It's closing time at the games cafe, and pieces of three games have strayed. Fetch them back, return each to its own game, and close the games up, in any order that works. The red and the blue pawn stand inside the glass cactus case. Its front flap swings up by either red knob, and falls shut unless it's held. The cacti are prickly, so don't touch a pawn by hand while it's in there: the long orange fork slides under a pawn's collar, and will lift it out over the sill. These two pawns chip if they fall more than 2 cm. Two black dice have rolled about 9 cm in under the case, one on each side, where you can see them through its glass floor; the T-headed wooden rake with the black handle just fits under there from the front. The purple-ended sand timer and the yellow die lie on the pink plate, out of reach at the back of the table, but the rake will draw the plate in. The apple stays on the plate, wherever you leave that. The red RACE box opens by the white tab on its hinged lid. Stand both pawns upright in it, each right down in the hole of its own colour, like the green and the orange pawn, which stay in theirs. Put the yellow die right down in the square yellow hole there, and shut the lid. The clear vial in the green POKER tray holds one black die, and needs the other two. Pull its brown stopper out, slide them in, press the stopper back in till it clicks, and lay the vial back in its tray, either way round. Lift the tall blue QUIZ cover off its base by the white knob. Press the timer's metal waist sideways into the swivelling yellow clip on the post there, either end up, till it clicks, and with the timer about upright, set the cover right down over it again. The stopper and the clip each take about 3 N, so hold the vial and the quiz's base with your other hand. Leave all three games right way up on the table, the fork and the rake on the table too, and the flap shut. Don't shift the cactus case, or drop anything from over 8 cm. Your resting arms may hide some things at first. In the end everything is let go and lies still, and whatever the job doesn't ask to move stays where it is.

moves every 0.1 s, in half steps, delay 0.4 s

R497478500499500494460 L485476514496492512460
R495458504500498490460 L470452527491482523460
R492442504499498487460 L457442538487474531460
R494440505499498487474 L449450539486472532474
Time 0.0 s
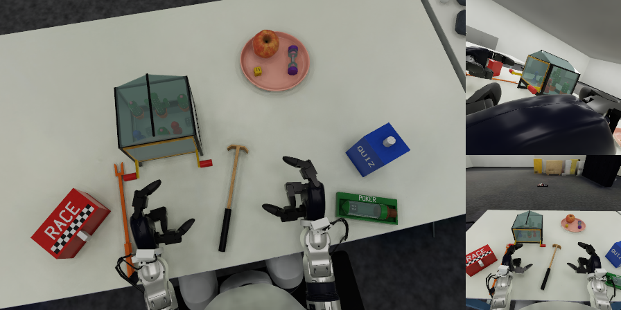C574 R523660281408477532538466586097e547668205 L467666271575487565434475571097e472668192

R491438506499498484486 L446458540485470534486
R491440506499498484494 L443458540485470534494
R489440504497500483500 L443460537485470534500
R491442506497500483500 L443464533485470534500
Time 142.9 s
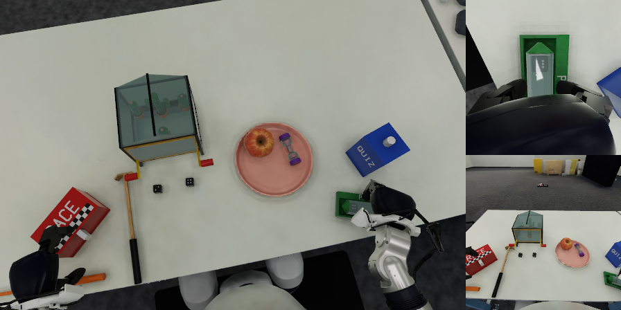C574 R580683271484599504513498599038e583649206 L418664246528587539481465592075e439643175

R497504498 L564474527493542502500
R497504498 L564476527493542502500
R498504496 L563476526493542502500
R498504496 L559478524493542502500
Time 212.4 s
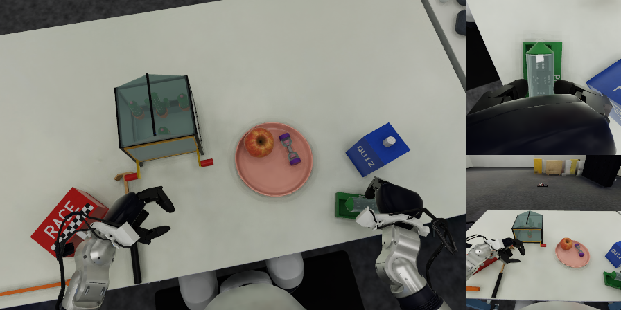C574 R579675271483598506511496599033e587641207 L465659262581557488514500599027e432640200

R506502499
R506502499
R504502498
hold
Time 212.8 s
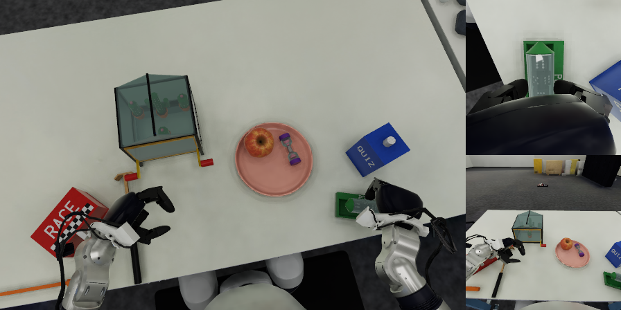C574 R579676270482598505513497599033e587641207 L465659262581557488514500599027e432640200

hold
hold
hold
R501508498
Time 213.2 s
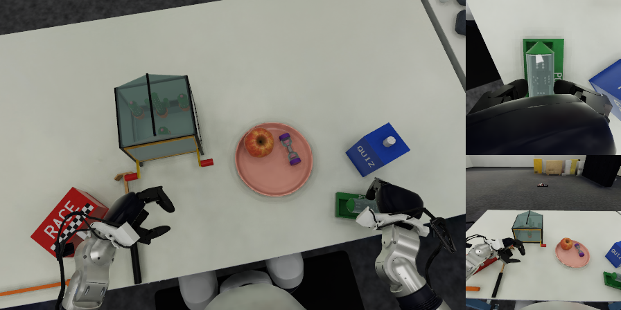C574 R579676270484599505512497599033e587641207 L465659262581557488514500599027e432640200

R503518500
R502516501
R500516500
R499514502
R498514503
R498516503
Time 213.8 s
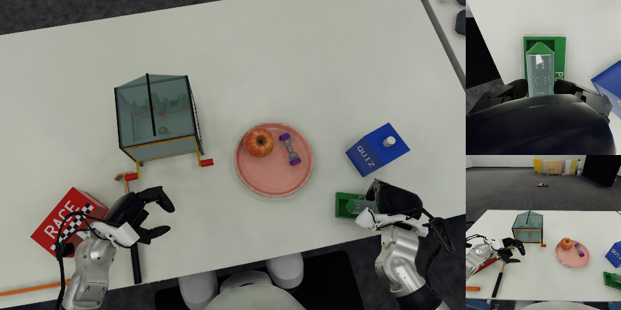C574 R580678270485599504512498599033e587642207 L465659262581557488514500599027e432640200

R498516503
R498516503
R498510503
R498504503
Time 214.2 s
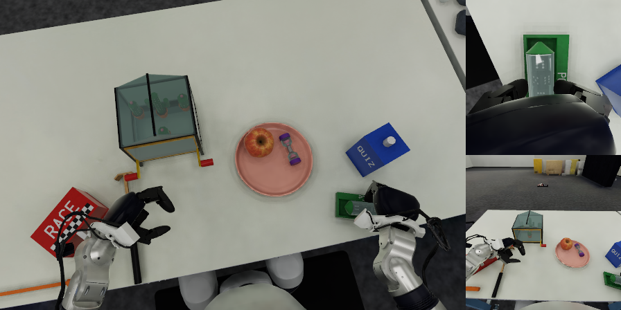C574 R580680270485599503512498599033e586643206 L465659262581557488514500599027e432640200

R496502502
R496502502
R496500502
hold
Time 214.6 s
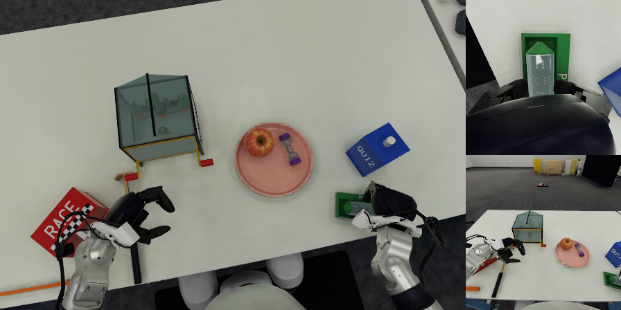C574 R580683270485599504512498599033e586644206 L465659262581557488514500599027e432640200

hold
hold
R498500499499502502514
R498500499499502502514
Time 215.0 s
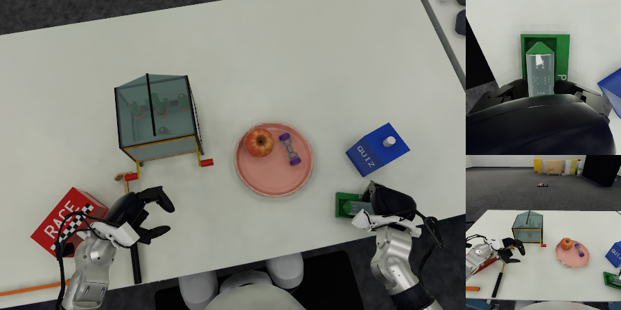C574 R580683270485599504512498599033e586644206 L465659262581557488514500599027e432640200

R498500499499502502511
R498500499500500500507
R498502499500500500506
R500502500500500500505
R501500498500500500505
R503500500500500500505
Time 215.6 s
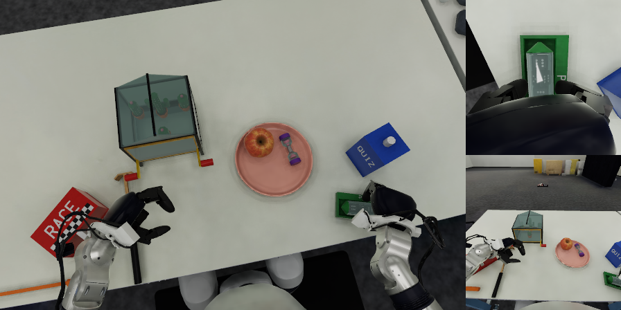C574 R580682270484599504513498599035e586644207 L465659262581557488514500599027e432640200

R503500500500500500505
R502468501500500500505
R501436498
R494404495500500497500
R489390492
R482382487501498496500
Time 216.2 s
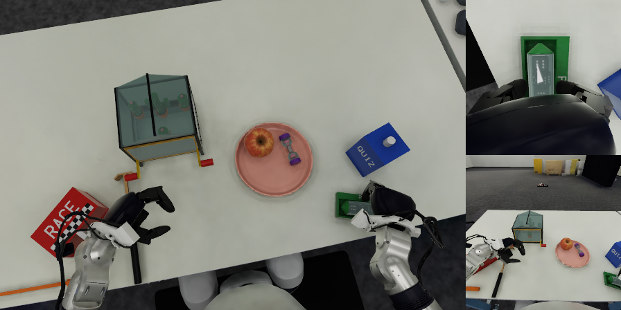C574 R580682270484599504512498599036e586644207 L465659262581557488514500599027e432640200

R479380485500498493500
R485408504502498494500
R493436522501500496500
R503456532498500496500
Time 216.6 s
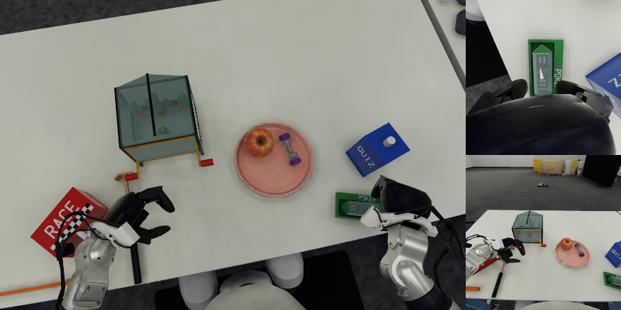C574 R579666269487599503512499599037e589636208 L465659262581557488514500599027e432640200

R509464532496502495500
R512482531495502496500
R514496535
R517504535495502496500
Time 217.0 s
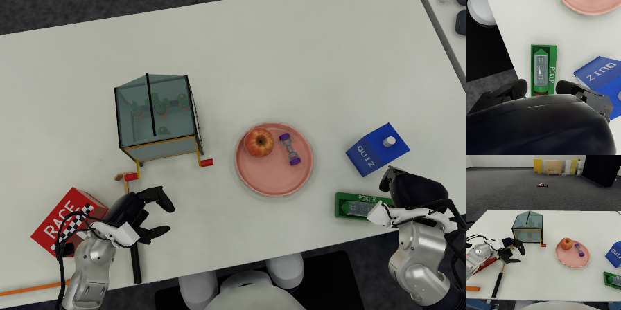C574 R576650271491599504508496600037e591627212 L465659262581557488514500599027e432640200

R518508536495502496500
R518508536495502494500
R518506536496502495500
R524508542495502494500
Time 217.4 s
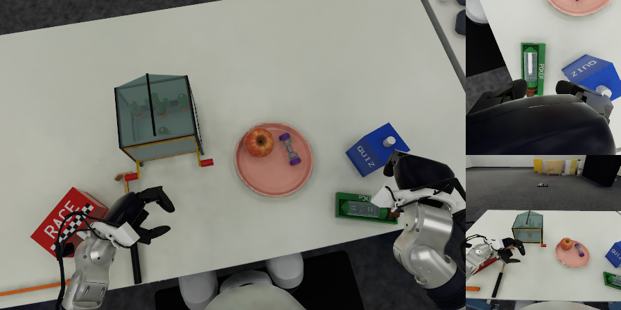C574 R577646277493600504508496600037e590623218 L465659262581557488514500599027e432640200

R527506547495502494500
R530504554496502492500
R531506553496502492500
R525504533496504495500
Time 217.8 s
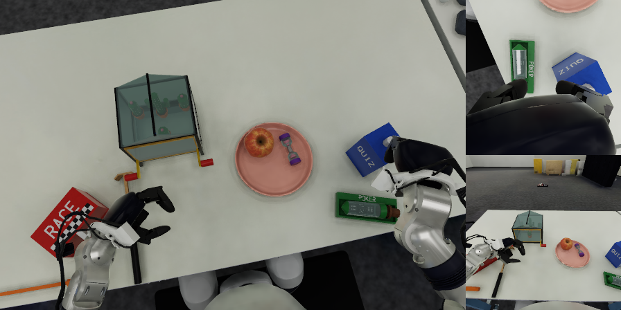C574 R578646284494600503507497600037e589623224 L465659262581557488514500599027e432640200

R524506528496504495500
R519504529
R516502532501500496500
R516500519
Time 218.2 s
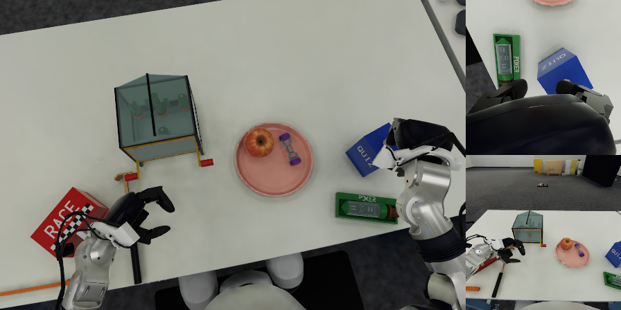C574 R581646294497600502506498600037e586625230 L465659262581557488514500599027e432640200

R513498517
R510496517
R510496520
R511496518
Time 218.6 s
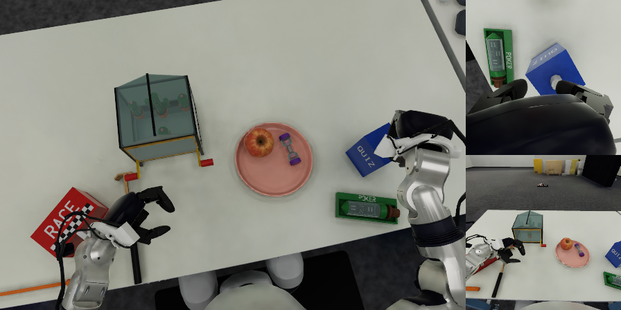C574 R584648298499600500507500600037e584626234 L465659262581557488514500599027e432640200

R509496519502500497500
R509496519
R507496515
R506494509
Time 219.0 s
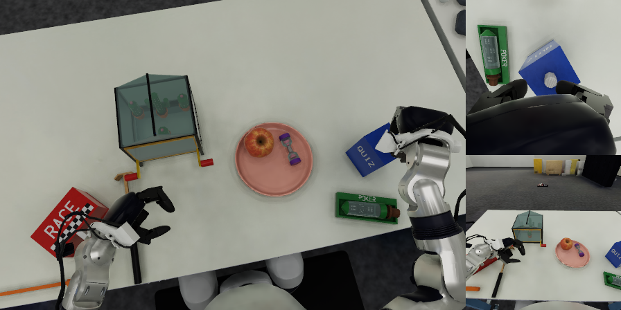C574 R585649301499600500506500600037e583627236 L465659262581557488514500599027e432640200

R502492504
R500490503
R499490504
R499490504
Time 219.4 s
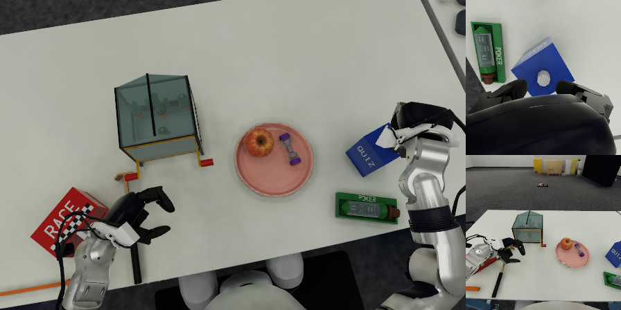C574 R586650303500600500506500600037e581627238 L465659262581557488514500599027e432640200

R500492503
hold
hold
hold
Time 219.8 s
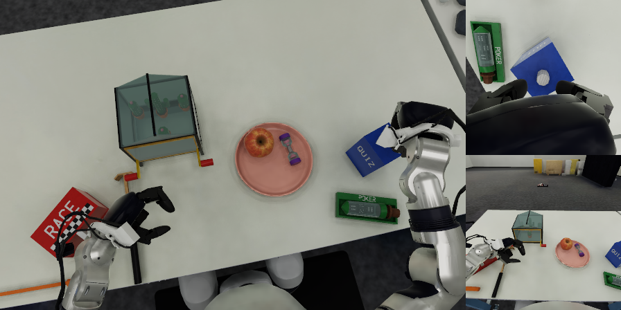C574 R586649304501600501506499600037e581627238 L465659262581557488514500599027e432640200

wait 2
R494490481
R488480462500500503500
R481472449501500506500
R474468448501500508500
R475470447502500507500
R479474445502502507500
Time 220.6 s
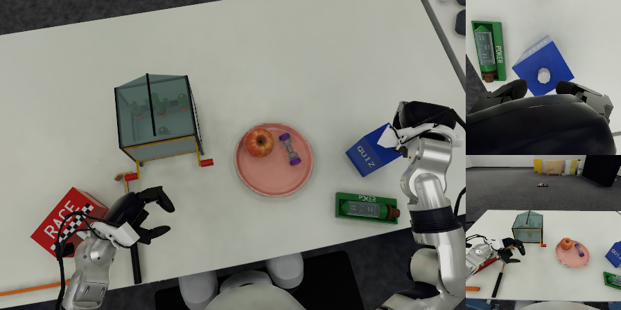C574 R586648302502600501507499600037e582626237 L465659262581557488514500599027e432640200

R481478441502502507500
R480476443504502508500
R484480454504500508500
R488484466507500508500
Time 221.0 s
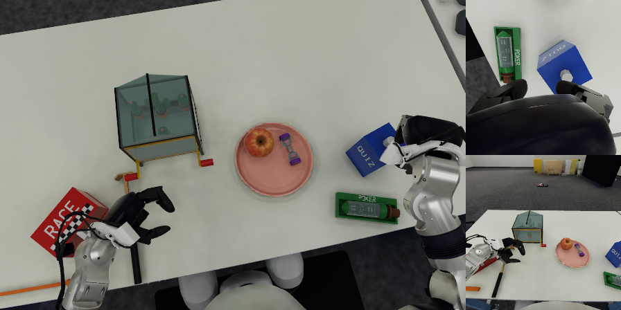C574 R583643292500600500507500600037e586623229 L465659262581557488514500599027e432640200

R492488474505500506500
R493486475506500505500
R496484475508500503500
R496484475508500503500
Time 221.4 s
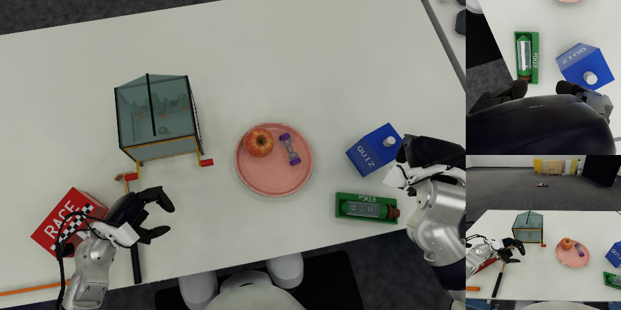C574 R581642282496600499509501600037e589619221 L465659262581557488514500599027e432640200

R499484474509502502500
R499488472507502500500
R506520472503502502500
R512548474504502505500
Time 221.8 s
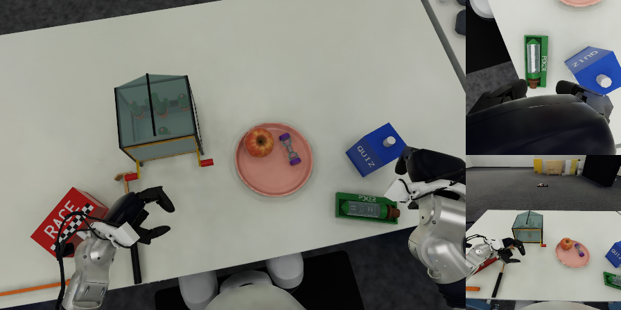C574 R580642276493600499509502600037e590619216 L465659262581557488514500599027e432640200

R513564475
R516568489503502502500
R516572502
R518578506499502502500
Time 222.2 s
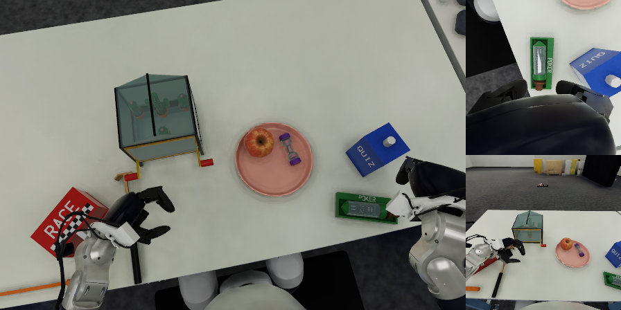C574 R580644271490599501510500600037e591624212 L465659262581557488514500599027e432640200

R515558503
R512550501497502500500
R510546500
R508546499499500502500
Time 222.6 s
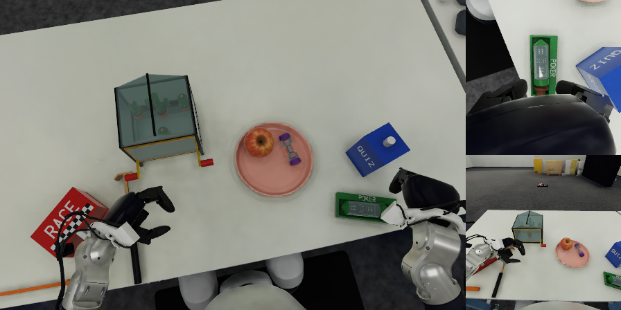C574 R582656270486599504511498599037e590633207 L465659262581557488514500599027e432640200

R508538499
R507530498
R507524498497502500500
R504522498
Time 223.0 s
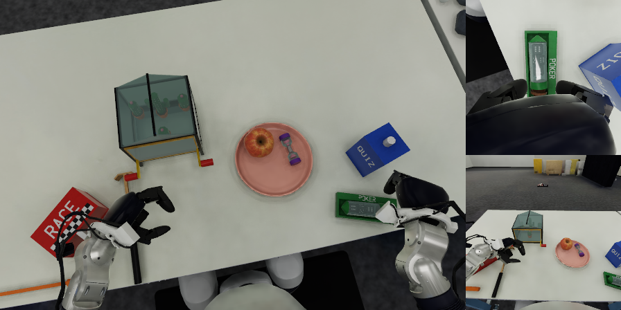C574 R584664271485599504512498599037e589637207 L465659262581557488514500599027e432640200

R504522498
R505522496
R505522496
R505516496
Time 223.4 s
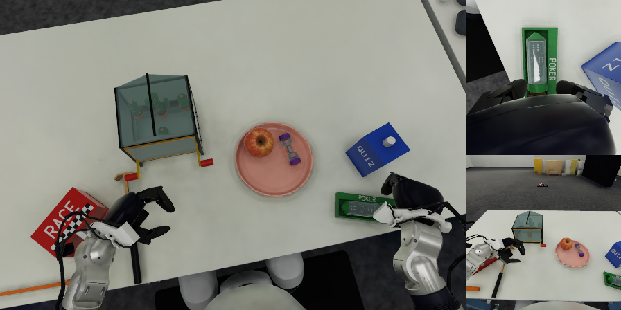C574 R585669272484599504512498599037e588639206 L465659262581557488514500599027e432640200

R504510495
R502504494
R502504494
R502504494
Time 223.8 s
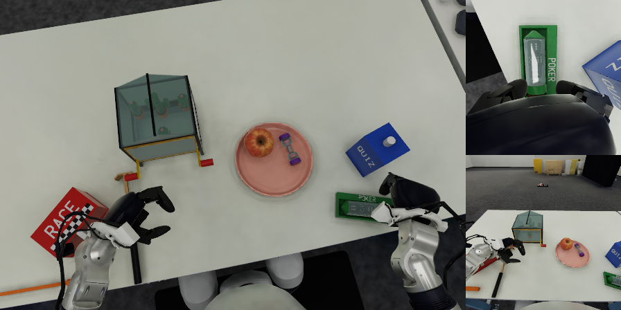C574 R585672272484599503513499599037e588640207 L465659262581557488514500599027e432640200

R502504494
R501502496
hold
hold
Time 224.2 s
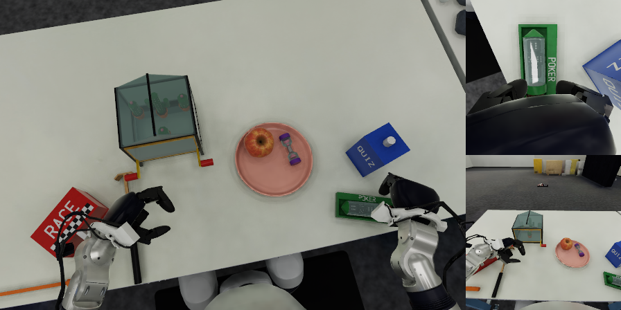C574 R585672272484599503513499599037e588640207 L465659262581557488514500599027e432640200

hold
hold
R480512497502498501500
R465522494502496501500
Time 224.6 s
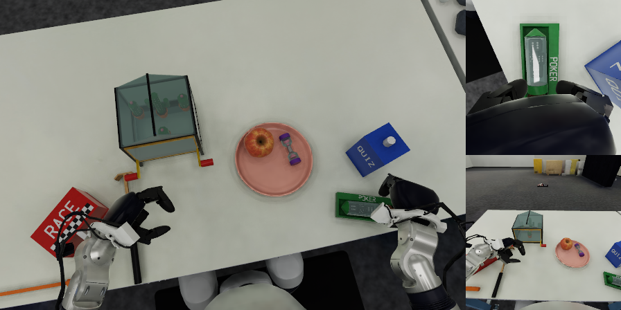C574 R585673271484599503512499599037e588640206 L465659262581557488514500599027e432640200

R466522495
R477522498
R486526499500496500500
R488522499
R496520499
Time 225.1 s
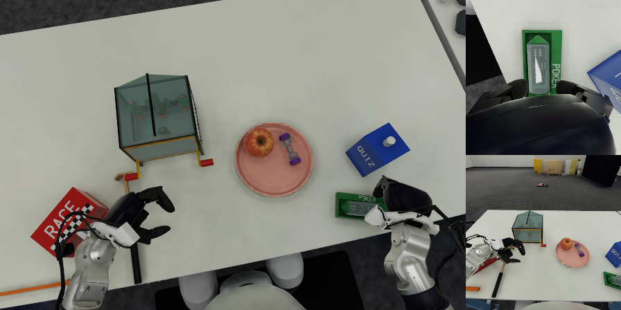C574 R582675271483599503511499599037e587642206 L465659262581557488514500599027e432640200

R497520500
R499522502
R499520502
R499520502
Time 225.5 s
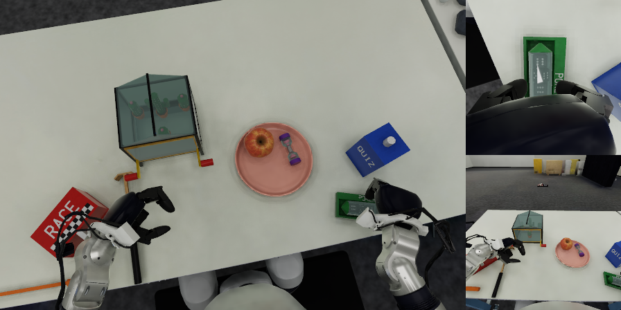C574 R580678270483599504510498599037e586644206 L465659262581557488514500599027e432640200

R499520502
R497518500
R498510499
R497504500
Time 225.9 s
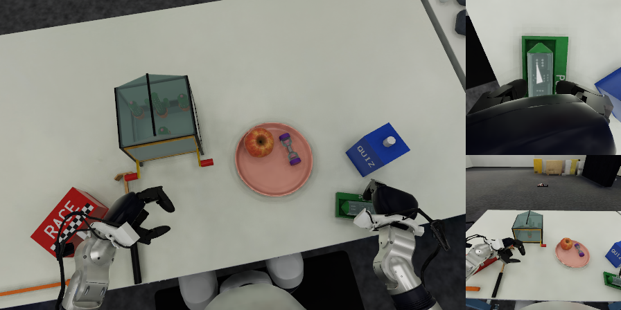C574 R580681270483599504510498599037e585645206 L465659262581557488514500599027e432640200

R497504500
R498504499
R498504499
R498504499
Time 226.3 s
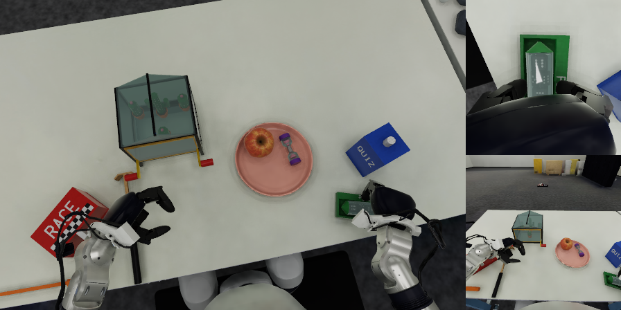C574 R580683271484599504510498599037e585646206 L465659262581557488514500599027e432640200

hold
hold
hold
R498502499497500500461
R498502499497500500461
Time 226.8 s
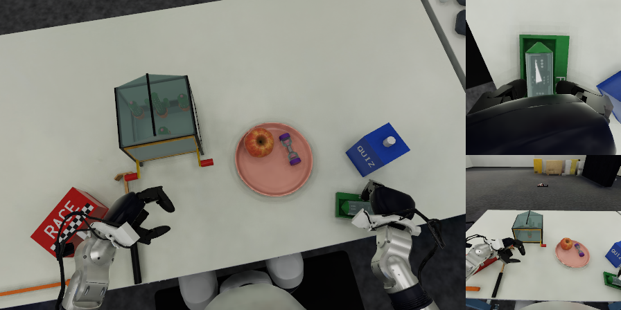C574 R580684271484599504510498599037e585646206 L465659262581557488514500599027e432640200

R500498500500502500472
R500498500500500500472
R500498500500500500472
hold
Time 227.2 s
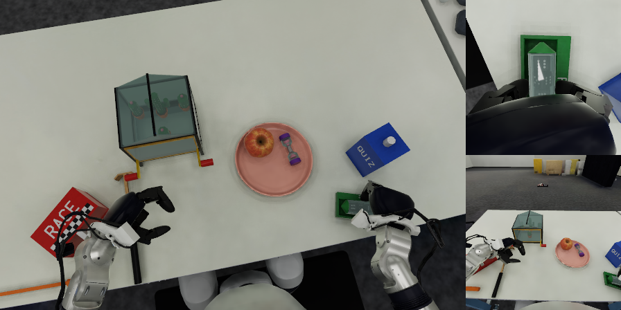C574 R579684270483599503510499600032e585646206 L465659262581557488514500599027e432640200

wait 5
R500476500
R500454500
R493434502508492496490
R485428504516484492490
R470444503521472488490
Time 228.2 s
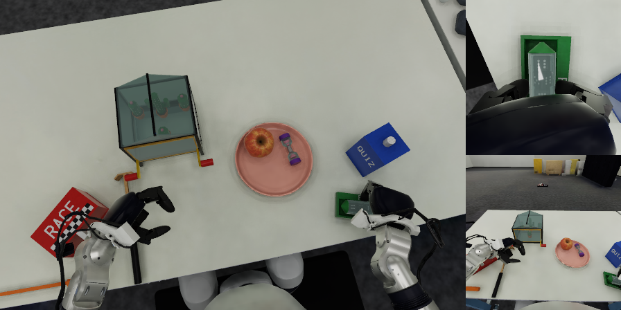C574 R579684270483599502510500600032e585646206 L465659262581557488514500599028e432640200

R461462506523466485490
R455474507526464482490
R454478508527464480490
R450484503524464481490
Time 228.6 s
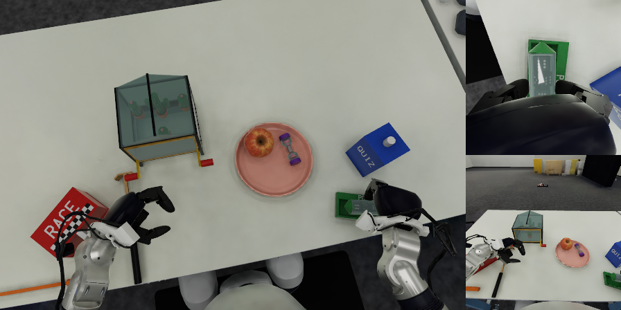C574 R578674269486599504503496600032e587642205 L465659262581557488514500599028e432640200

R450486503524462481490
R450488500523462482490
R450488500523462482490
R449488502525462483490
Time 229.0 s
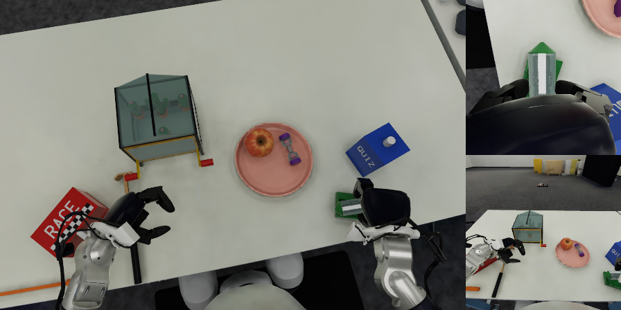C574 R570670270494599516481483597032e587640203 L465659262581557488514500599028e432640200

R449490502525462483490
R448490499523462482490
R447488501523462482490
R446488500525462483490
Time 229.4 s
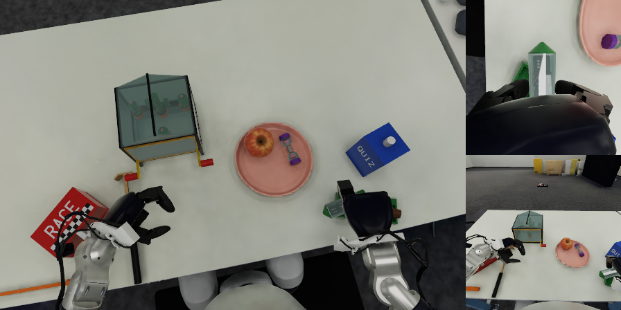C574 R562668270499596528458474587032e588639203 L465659262581557488514500599028e432640200

R446488500523462485490e495512506
R447490498522462484490
R447490498522462484490
R450492498522462484490
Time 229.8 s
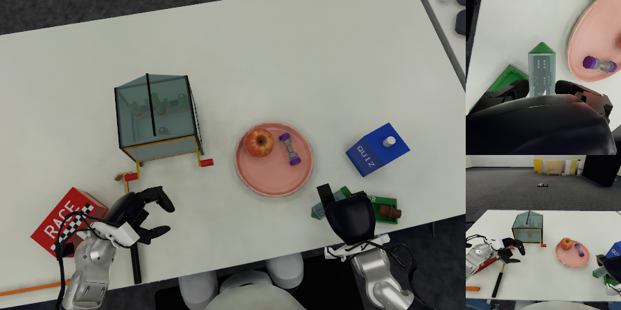C574 R553666270502591541437469571032e588639204 L465659262581557488514500599028e432640200

R450494498522464484490
R450494498522464484490
R450494498522464484490
R448494496519462484490
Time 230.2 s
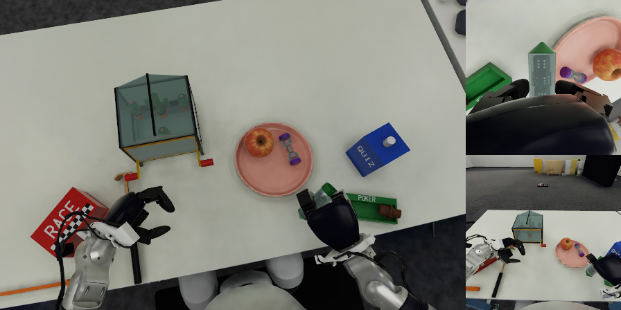C574 R544664270500585553420468550032e587640206 L465659262581557488514500599028e432640200

R448494496519462484490
R446496495519462484490
R449498495519464484490
R449496495518464486490
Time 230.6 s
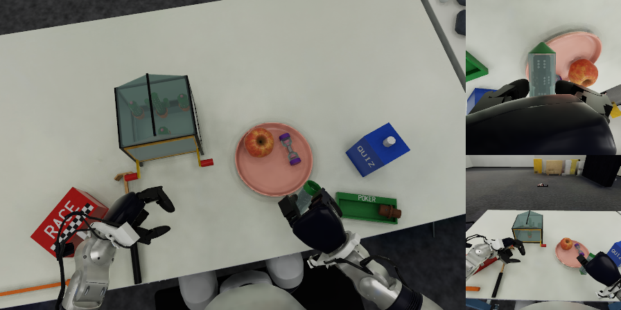C574 R536662271496576564408472527032e587641210 L465659262581557488514500599028e432640200

R449496495518464486490
R446496495518462486490
R446496495518462486490
R451496496516466485490
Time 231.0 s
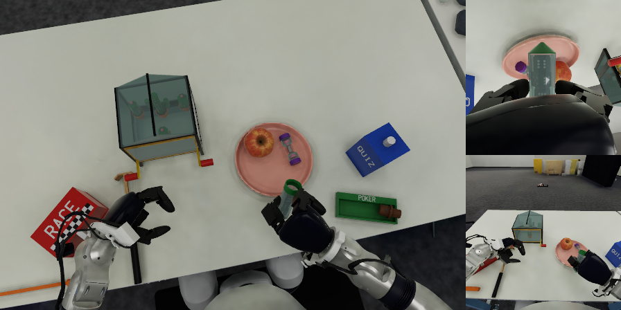C574 R527660271488568572402481502032e586642216 L465659262581557488514500599028e432640200

R459498495514470488490
R465500494510474490490
R478502496505484496490
R480500497504488498490
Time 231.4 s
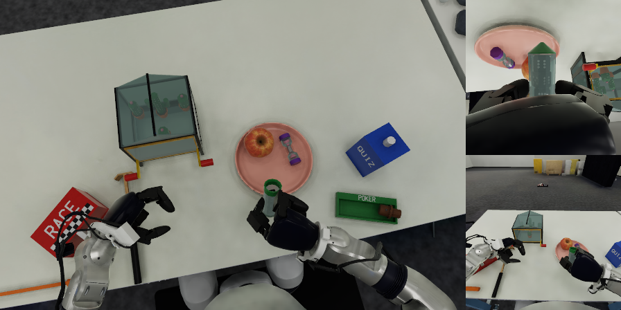C574 R519658271478560577403493478032e584643222 L465659262581557488514500599028e432640200

R480496497504488498490
R477494498505486496490
R478496499505486496490
R478496499507486498490
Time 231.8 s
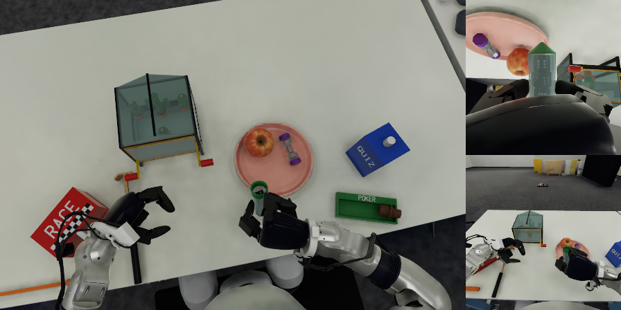C574 R514658270472556578406501466032e582643227 L465659262581557488514500599028e432640200

R478496499506486499490
R484496498503490500490e495490516
R490496497e499490512
R494496498
